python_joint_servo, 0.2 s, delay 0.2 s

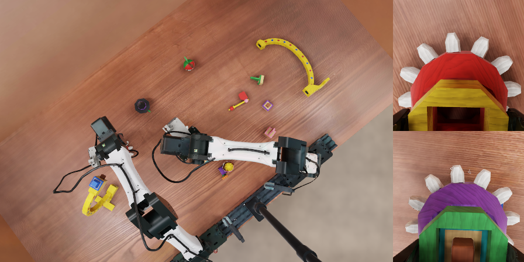R joints 45 118 98 -57 10 40, 336 52 119, 27 3 -96, 8 -100 -1, 54. L joints -2 132 106 -60 -14 -69, 461 275 60, 8 24 -97, 93 -38 -1, 56. Camera 253 65 1273, 7 -6 -100, -61 -79 0
right.servo_j([0.791, 2.056, 1.707, -0.992, 0.183, 0.693])
right.gripper.move(0.054)
left.servo_j([-0.037, 2.311, 1.852, -1.046, -0.251, -1.199])
left.gripper.move(0.056)

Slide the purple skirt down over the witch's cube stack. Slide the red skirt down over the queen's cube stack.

right.servo_j([0.788, 2.076, 1.711, -0.992, 0.174, 0.684])
right.gripper.move(0.013)
left.gripper.move(0.016)
